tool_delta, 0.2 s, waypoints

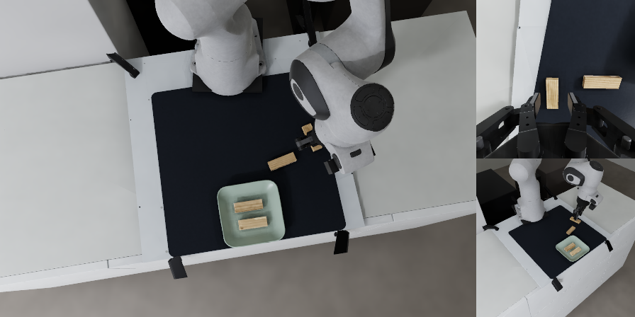R 167 890 287, -7 98 17, -92 0 -39, 42. Camera 944, -1 97 26, 100 1 0

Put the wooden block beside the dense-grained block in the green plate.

R494496502500500501499
